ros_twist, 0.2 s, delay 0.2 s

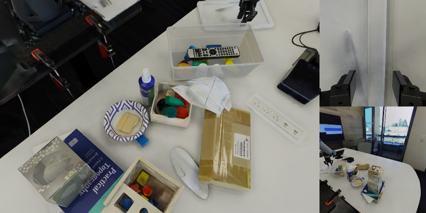R 489 610 51, -1 0 -100, 73 -69 -1, 40. Camera 716 -191 670, -30 34 -89, 74 67 1

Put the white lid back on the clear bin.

twist: {linear: {x: 0.000, y: 0.000, z: -0.007}, angular: {x: 0.00, y: 0.00, z: 0.00}}
gripper: {position: 0.040}
